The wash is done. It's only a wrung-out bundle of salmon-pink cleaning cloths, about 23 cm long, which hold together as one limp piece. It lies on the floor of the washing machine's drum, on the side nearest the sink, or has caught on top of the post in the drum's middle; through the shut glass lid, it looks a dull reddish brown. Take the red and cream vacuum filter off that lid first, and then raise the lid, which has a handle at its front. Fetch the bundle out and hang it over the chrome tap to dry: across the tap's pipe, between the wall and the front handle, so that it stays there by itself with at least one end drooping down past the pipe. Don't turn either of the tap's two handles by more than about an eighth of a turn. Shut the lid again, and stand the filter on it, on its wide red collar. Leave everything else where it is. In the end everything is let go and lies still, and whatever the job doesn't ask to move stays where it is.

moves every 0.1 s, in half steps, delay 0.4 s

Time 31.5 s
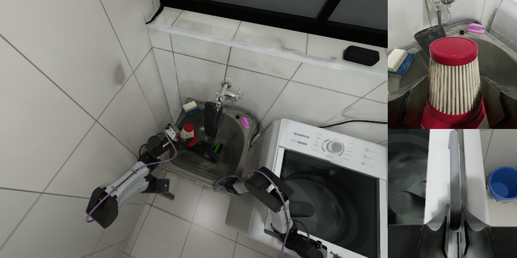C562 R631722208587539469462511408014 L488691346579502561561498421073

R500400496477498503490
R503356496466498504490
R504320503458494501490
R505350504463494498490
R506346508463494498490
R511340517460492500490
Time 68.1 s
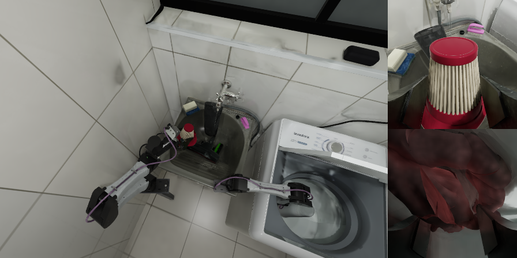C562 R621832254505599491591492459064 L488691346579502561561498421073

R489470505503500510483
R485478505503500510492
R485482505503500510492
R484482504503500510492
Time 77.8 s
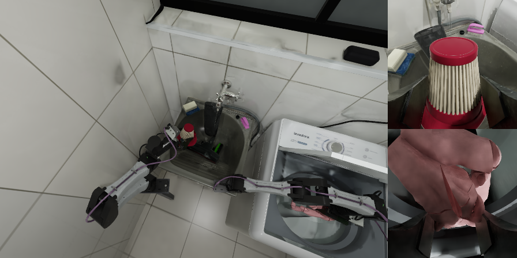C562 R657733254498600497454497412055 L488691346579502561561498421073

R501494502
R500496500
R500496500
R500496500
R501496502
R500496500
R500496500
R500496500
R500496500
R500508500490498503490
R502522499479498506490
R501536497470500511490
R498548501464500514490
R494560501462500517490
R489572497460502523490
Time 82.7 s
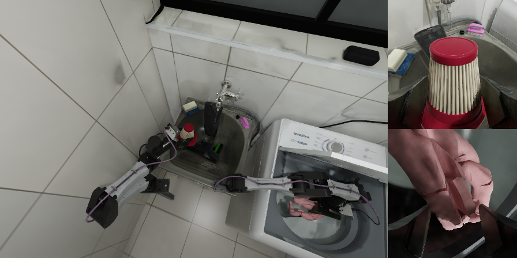C562 R658749252490592462457461419072 L488691346579502561561498421073

R494426514522490464500
R503418510524488450500
R526418502524486436500
R536424500518486430500
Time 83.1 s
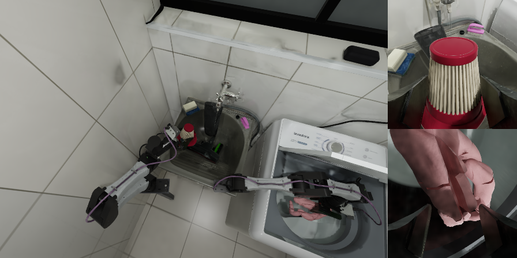C562 R658748254490593465456464418072 L488691346579502561561498421073

R534430501514484430500
R527432504504484433500
R525426505494484431500
R524422503487484430505
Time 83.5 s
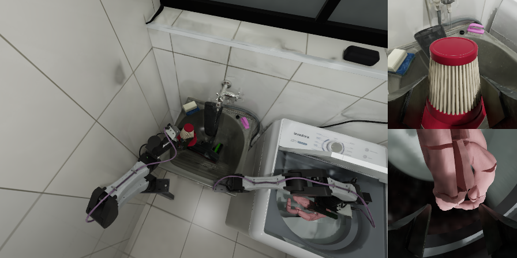C562 R652742256504597474454479414072 L488691346579502561561498421073

R523418502482486430505
R524414499478486430505
R522414500476488431500
R522414500474488435500
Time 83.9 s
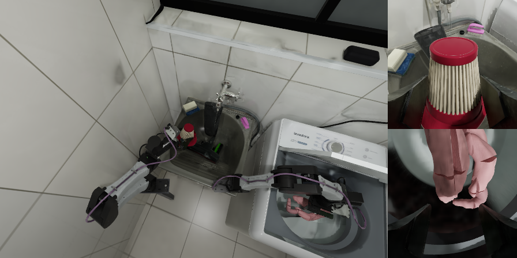C562 R647738257525594477454491412073 L488691346579502561561498421073

R521414496474490437500
R529422492480492447500
R535432489484494461500
R539440489488496468500
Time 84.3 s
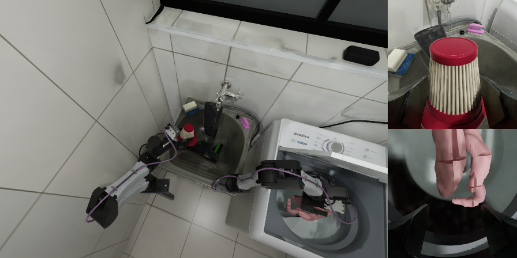C562 R643733259546585473457495410078 L488691346579502561561498421073

R532450493489496474500
R526454494491496478500
R522456495492496479500
R520460494493498481500
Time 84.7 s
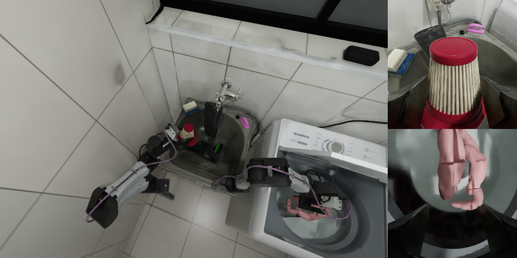C562 R643729259558575469458495409078 L488691346579502561561498421073

R516468496495498485500
R511484499498498492500
R503496501
hold
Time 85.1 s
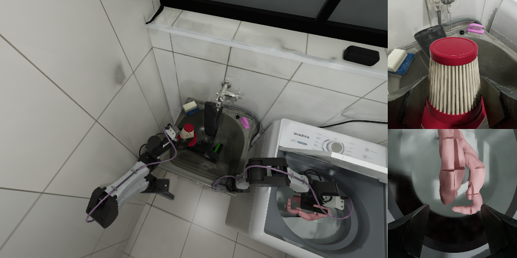C562 R645726258563571468459495409078 L488691346579502561561498421073

R498504501
hold
R507530496502504499500
R516558492501506497500
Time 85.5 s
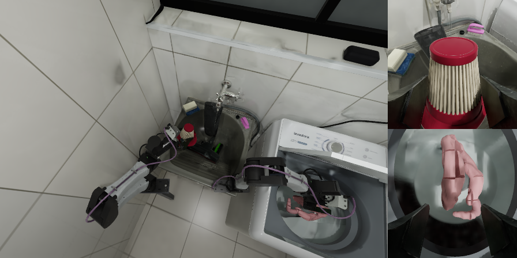C562 R647723258567567467459496409078 L488691346579502561561498421073

R523584488499508498505
R529602485500510500505
R529586485501510497500
R529562485501510493500
R527546486500510491500
R523544488501510493500
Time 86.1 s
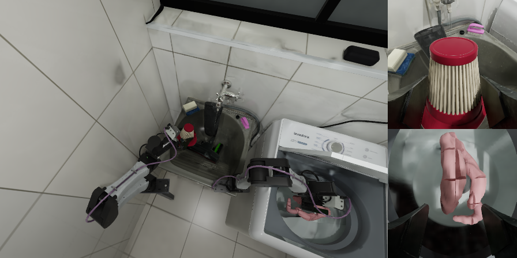C562 R648731257566567466458495409081 L488691346579502561561498421073

R515548490503510496500
R509550491504508498500
R505546493502508499500
R503542492503506501500
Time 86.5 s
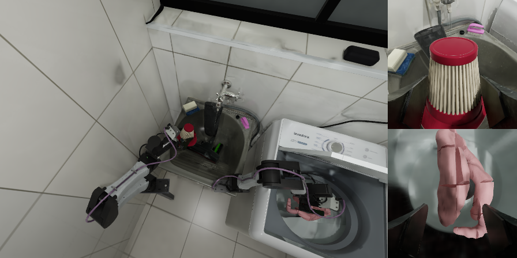C562 R651740256567565464457495410082 L488691346579502561561498421073

R501534493503506501500
R499534494504506503500
R498538496504506503500
R497544495505506504500
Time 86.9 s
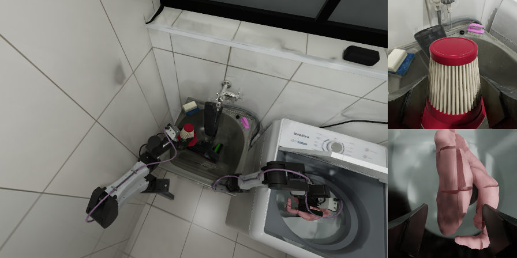C562 R653745255568564463456495410082 L488691346579502561561498421073

R495546496505506504500
R495544498505504506500
R491540500505504506500
R489538501506504508500
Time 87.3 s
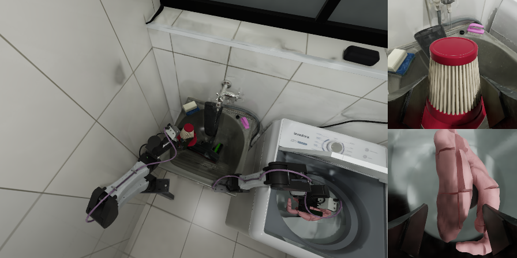C562 R654746255569562463456495411082 L488691346579502561561498421073

R489536501506504508500
R487536502506504508500
R487536502506504508500
R490528503505502506500
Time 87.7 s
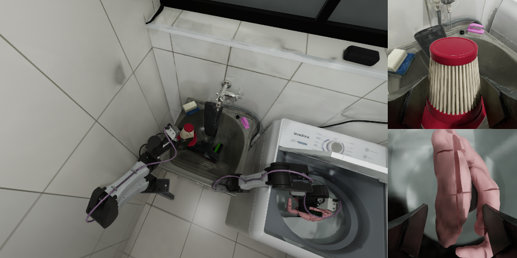C562 R655747254569561462455495411082 L488691346579502561561498421073

R490522503505502506500
R490518503505502506500
R490516503505502506500
R490516503505500506500
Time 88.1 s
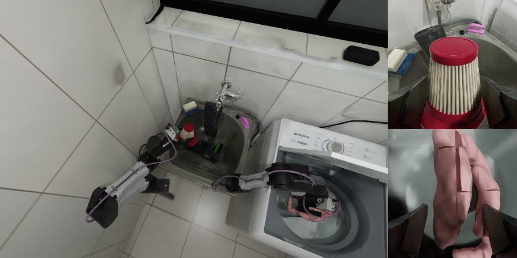C562 R655749254568562462455495411082 L488691346579502561561498421073

R490514503504500507500
R490512503503500505500
R490512503501500506500
R490512503501498506500
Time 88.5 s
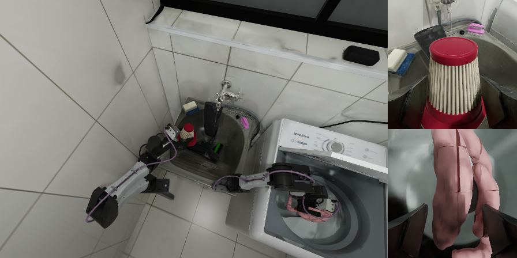C562 R655750254568562461453496412082 L488691346579502561561498421073

R490512503501498506500
R490512503501498506500
R490514503501498506500
R488518504501498506500
R488518504501498506495
R488516504501498506495
R488516504501498506492
R490516507503498505492
R491516509503496505492
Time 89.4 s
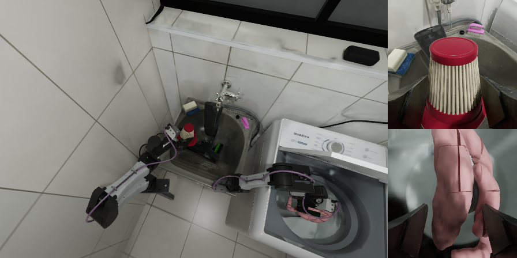C562 R655750254568562461453496412082 L488691346579502561561498421073

R491516509503496505492
R492514511503496505495
R492514511503496505495
R492514511503496505506
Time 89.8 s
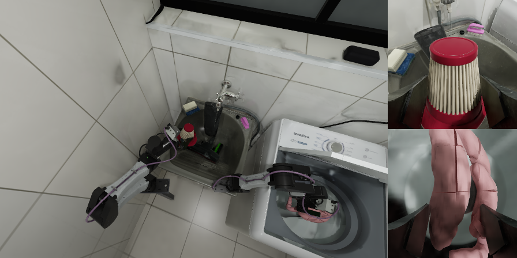C562 R654750253567562460452495412075 L488691346579502561561498421073

R492514511503496505500
R492514511503496505500
R492514511503496505500
R492514511503496505500
